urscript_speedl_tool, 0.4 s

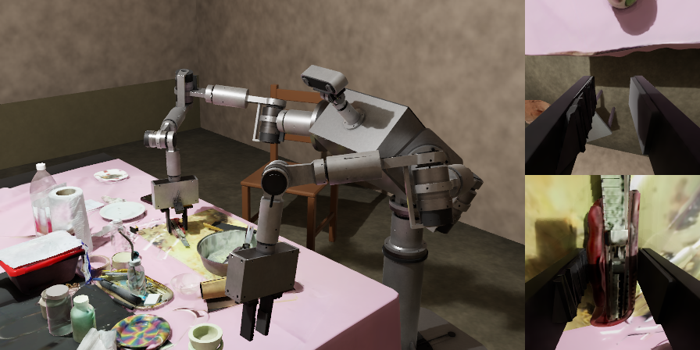R -278 841 1814, 0 100 1, -93 1 -37, 43. L -15 685 1008, -13 98 -12, 72 17 67, 30. Base. Camera 866, 0 34 94, 100 0 0

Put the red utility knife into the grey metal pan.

speedl(in_tool([0.097, -0.021, -0.151, -0.01, 0.13, 0.12]), a=5) # right
rq_move(152) # right
speedl(in_tool([0.001, 0.000, 0.000, 0.00, 0.00, 0.00]), a=5) # left
rq_move(154) # left
set_base([0.000, 0.000, -0.003])
